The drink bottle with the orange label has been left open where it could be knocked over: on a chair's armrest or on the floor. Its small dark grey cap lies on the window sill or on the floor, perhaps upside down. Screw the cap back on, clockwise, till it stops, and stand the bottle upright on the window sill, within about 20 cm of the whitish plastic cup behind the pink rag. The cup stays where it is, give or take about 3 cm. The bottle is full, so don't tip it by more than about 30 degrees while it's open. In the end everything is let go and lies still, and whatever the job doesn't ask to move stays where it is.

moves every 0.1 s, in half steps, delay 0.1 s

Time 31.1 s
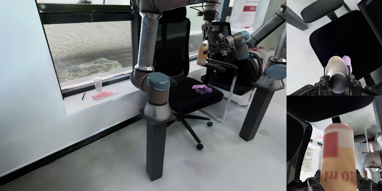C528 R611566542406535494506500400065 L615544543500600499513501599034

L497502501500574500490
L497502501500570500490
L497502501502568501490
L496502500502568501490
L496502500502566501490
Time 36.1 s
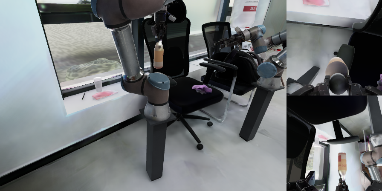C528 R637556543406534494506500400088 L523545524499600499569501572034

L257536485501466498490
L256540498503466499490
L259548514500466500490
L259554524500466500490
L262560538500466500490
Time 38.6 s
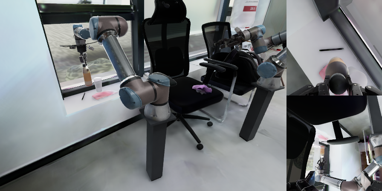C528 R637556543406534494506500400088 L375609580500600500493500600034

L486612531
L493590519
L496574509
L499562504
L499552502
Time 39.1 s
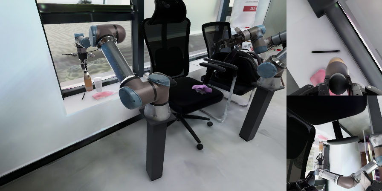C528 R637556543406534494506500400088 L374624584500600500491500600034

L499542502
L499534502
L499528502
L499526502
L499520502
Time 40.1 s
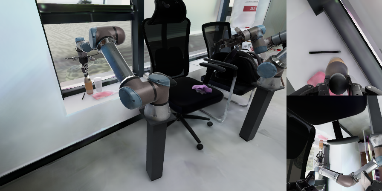C528 R637556543406534494506500400088 L374630584500600500490500600034

hold
hold
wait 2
L500498500500500500531
L500498500500500500531
L500498500500500500531
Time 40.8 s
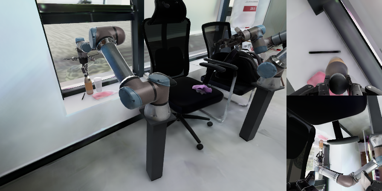C528 R637556543406534494506500400088 L374631584500600500490500600034

L500500500500500500531
L500474500500500500528
L500448500500500500513
L508406495
L515370489
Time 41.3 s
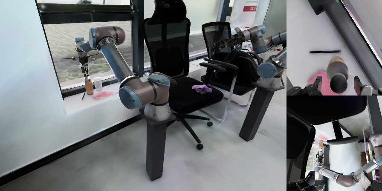C528 R637556543406534494506500400088 L374628584501600499490501600065

L536358467
L555356446
L563374438
L564392435
L549424450
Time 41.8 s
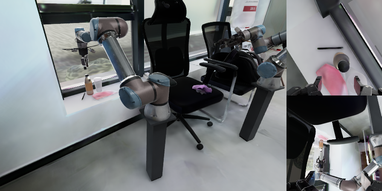C528 R637556543406534494506500400088 L380608578500600500490500600065

L533452466
L518472481
L508486490
L503492497
L501494498
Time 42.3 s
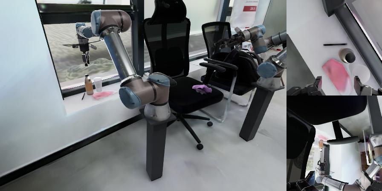C528 R637556543406534494506500400088 L384602574501600499490501600065

L500496500
hold
hold
hold
hold
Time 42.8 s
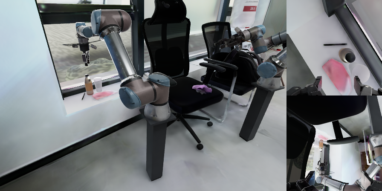C528 R637556543406534494506500400088 L384602574500600500490500600065

hold
hold
hold
hold
hold
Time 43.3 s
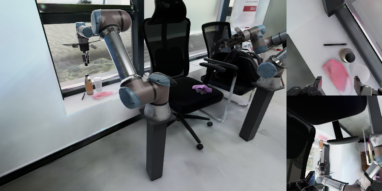C528 R637556543406534494506500400088 L384602574500600500490500600065

hold
hold
hold
hold
hold
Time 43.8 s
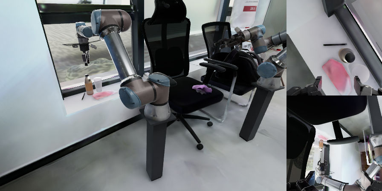C528 R637556543406534494506500400088 L384602574500600500490500600065

done
